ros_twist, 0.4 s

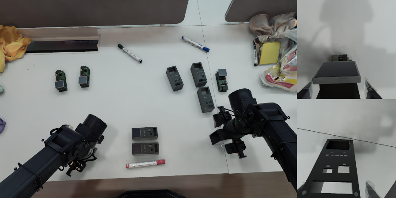R 286 -265 73, -2 9 -100, -98 -22 0, 63. L 253 201 66, 11 18 -98, 85 -52 0, 58. Camera 158 -3 756, 38 -2 -93, -3 -100 1

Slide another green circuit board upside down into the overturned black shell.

right_twist: {linear: {x: -0.007, y: 0.018, z: -0.005}, angular: {x: -1.26, y: -0.22, z: 0.00}}
right_gripper: {position: 0.063}
left_twist: {linear: {x: -0.009, y: -0.017, z: -0.011}, angular: {x: 1.18, y: -0.65, z: 0.00}}
left_gripper: {position: 0.058}
